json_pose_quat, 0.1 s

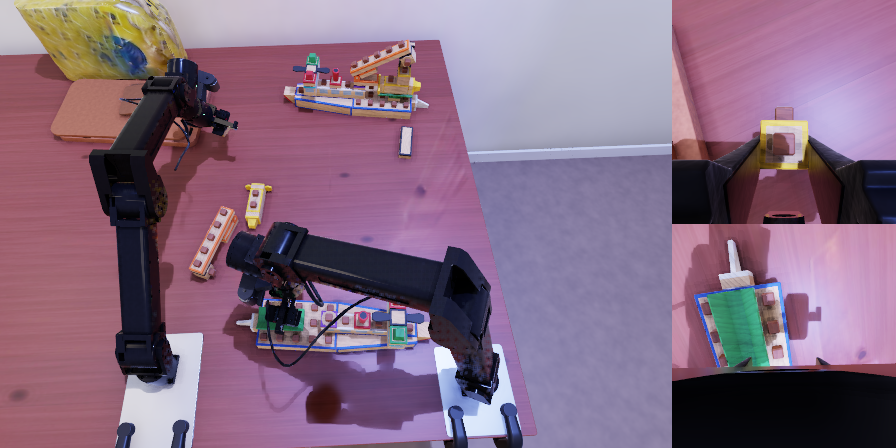R 134 52 90, 6 4 -100, 99 -16 5, 60. L 589 285 54, 44 -17 -88, -35 -94 0, 31. Camera -110 -43 851, 47 2 -88, 4 -100 0
{"right": {"position": [0.134, 0.052, 0.090], "rotation": [0.005, 0.760, 0.649, 0.035], "gripper": 0.060}, "left": {"position": [0.589, 0.285, 0.054], "rotation": [0.046, 0.954, -0.172, 0.241], "gripper": 0.031}}

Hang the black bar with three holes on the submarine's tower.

{"right": {"position": [0.169, 0.036, 0.088], "rotation": [0.006, 0.794, 0.604, 0.072], "gripper": 0.061}, "left": {"position": [0.571, 0.272, 0.067], "rotation": [0.063, 0.936, -0.238, 0.250], "gripper": 0.000}}
